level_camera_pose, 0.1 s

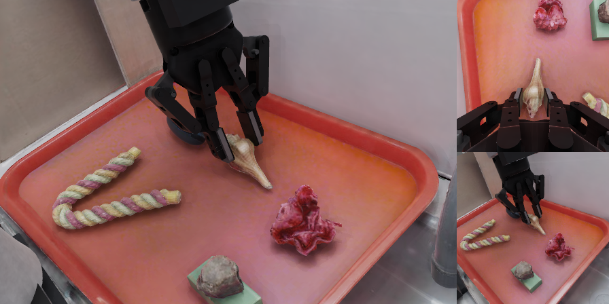R -63 321 420, 14 95 -27, -81 -5 -59, 28. Camera 362, -14 62 77, 98 21 0
R484580355514595473419495441028

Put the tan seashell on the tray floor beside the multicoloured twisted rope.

R485579356516595474419497442000
